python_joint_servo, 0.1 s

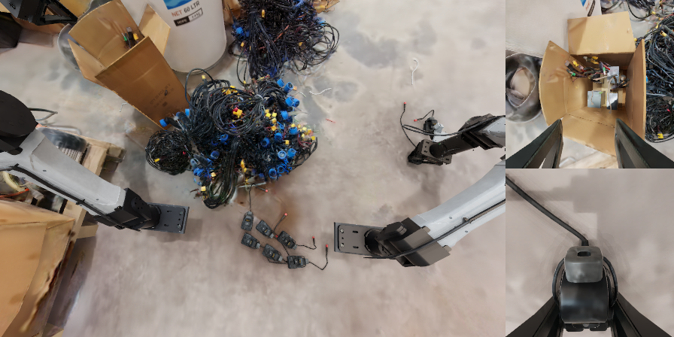R joints -42 153 97 -35 0 -24, 324 -616 14, -2 2 -100, -30 -95 -1, 41. L joints 25 116 133 -80 18 65, 435 473 466, 52 -10 -85, -61 -74 -29, 50. Camera 49 -2 738, 23 7 -97, 10 -99 -4
right.servo_j([-0.735, 2.671, 1.693, -0.619, 0.002, -0.426])
right.gripper.move(0.041)
left.servo_j([0.441, 2.017, 2.322, -1.404, 0.321, 1.131])
left.gripper.move(0.050)

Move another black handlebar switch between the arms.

right.servo_j([-0.733, 2.633, 1.678, -0.641, 0.002, -0.428])
right.gripper.move(0.000)
